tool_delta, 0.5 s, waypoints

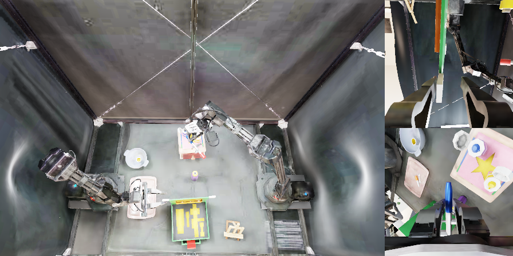R 15 1004 418, -32 87 -37, 76 47 45, 12. L -105 1035 142, 100 0 7, -7 2 100, 31. Camera 1248, 2 90 43, 100 -2 0

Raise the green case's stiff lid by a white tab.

R500500500500500500488 L500524501501500484499
